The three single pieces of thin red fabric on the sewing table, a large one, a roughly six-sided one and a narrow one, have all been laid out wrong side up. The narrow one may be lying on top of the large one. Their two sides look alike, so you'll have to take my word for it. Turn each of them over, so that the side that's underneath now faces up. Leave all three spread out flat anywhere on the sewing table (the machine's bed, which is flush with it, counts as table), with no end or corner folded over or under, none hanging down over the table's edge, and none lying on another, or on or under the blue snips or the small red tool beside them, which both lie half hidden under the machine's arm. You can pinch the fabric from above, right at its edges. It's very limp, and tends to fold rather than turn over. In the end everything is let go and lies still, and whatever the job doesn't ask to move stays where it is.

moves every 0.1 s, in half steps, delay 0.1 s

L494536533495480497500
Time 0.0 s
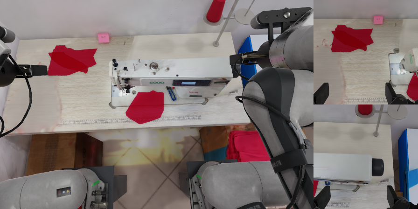C571 R572629334499588548600497509089e570581182 L406632323499588548600499505089e434580176

L488572565490462494500
L484606597487444491500
L482630614483436490500
L482640622481434488500
L481638627480432487500
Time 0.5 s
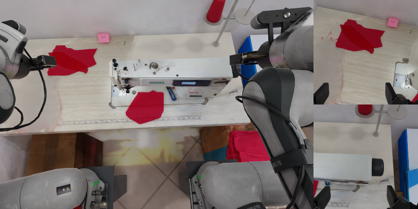C571 R572629334499588548600497509089e570581182 L403645334490590543595496530089e437568192

L482630633481432484500
L483626634483432484500
L489628633486434487500
L494630630489436488500
L508626618502452500479
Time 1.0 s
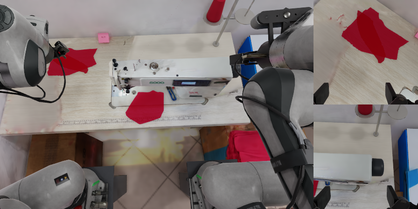C571 R572629334499588548600497509089e570581182 L400668353481595526574496567089e434554231

L513596592507470502479
L520586577515480509483
L519564559517486508493
L525566558520488513481
L526558551518490512481
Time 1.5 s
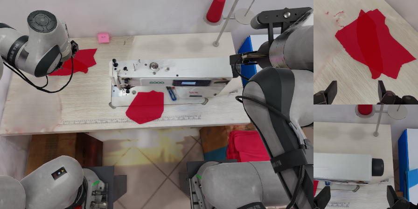C571 R572629334499588548600497509089e570581182 L401687366472593524561498579067e421556257

L535576555520490515483
L531564548518490512493
L533586557520488520481
L536604567523484525481
L530582558520488520485
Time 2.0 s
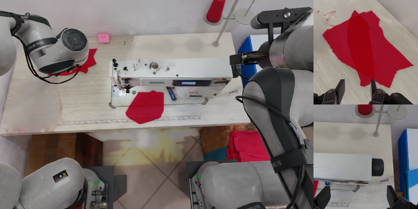C571 R572629334499588548600497509089e570581182 L406700373461586532557495582041e413562271

L524556545513492511495
L508524531510496506500
L488498524507496504500
L484486517507498504500
L488484511505498505500
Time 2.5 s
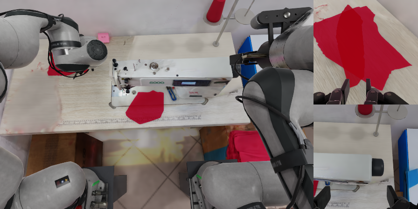C571 R572629334499588548600497509089e570581182 L411711378455582535555494584031e412570283

L497488505
L500492500
L503494497
L501494496
L499496496
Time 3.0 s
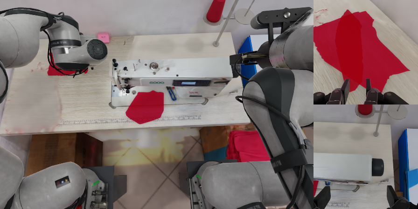C571 R572629334499588548600497509089e570581182 L410710380454581536554493584031e412570283

L497496495
L497498495
L499500494
L500500494
L502502493
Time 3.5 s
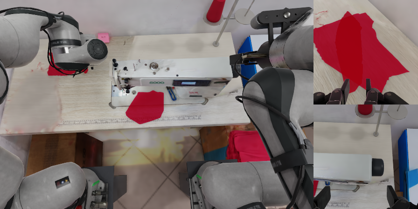C571 R572629334499588548600497509089e570581182 L410709380453581536554493584031e412569283

L501500496
hold
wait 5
L487522514
L474538527501500498500
L471546532
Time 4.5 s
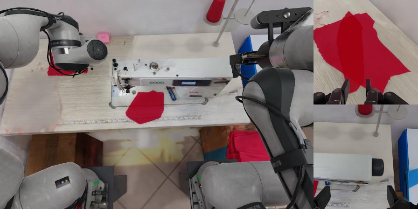C571 R572629334499588548600497509089e570581182 L409709379453580536554494584031e412569283

L475556539
L484560541500502494500
L490558542500502494500
L493554539500502494500
L498544533500502494500
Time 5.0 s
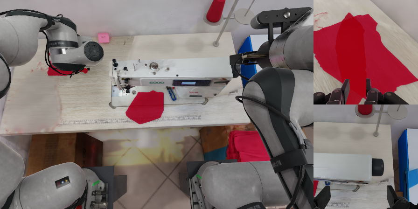C571 R572629334499588548600497509089e570581182 L403715382452580536554494584031e410573287

L503540528500502494500
L506536523
L505536519
L507538519
L506540517
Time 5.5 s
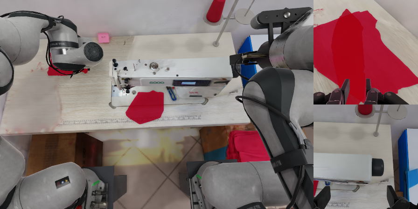C571 R572629334499588548600497509089e570581182 L402718384453580536554494584031e408576290

L506536517
L506532517
L504526517
L504522517
L504518517
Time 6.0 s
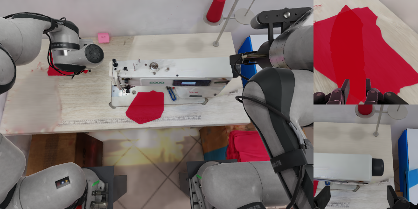C571 R572629334499588548600497509089e570581182 L402721384453581536554494584031e408578292

L504518517
L506518515
L504516509
L503510505
L500504502
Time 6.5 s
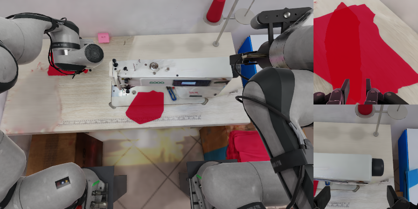C571 R572629334499588548600497509089e570581182 L403723386454581537555493583031e407580293

hold
hold
L501502496
L501502496
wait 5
L501502496500500500470
L501502496500500500470
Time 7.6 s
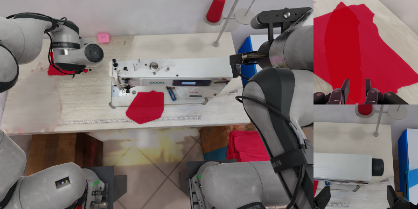C571 R572629334499588548600497509089e570581182 L403724387455581537555493583029e407580294

L501502496500500500474
L503502495500500500483
L503502495500500500492
L503500495500500500492
L501500496500500500492
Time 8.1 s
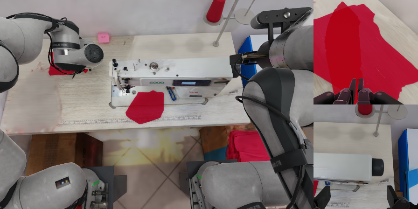C571 R572629334499588548600497509089e570581182 L403724387455581537555492583009e407580294

L501500496
L501500496
L501500496
L501500496
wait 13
L500486498488500478492
L500472498477500458492
L494452500469500444492
L479434507469500442492
L474440513481502459492
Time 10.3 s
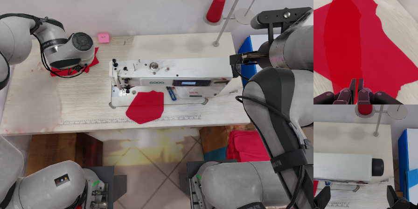C571 R572629334499588548600497509089e570581182 L405722385470592527551492585009e403579291

L479450514492506477492
L493464514498506492492
L507474511499506496492
L511476510
L502478510
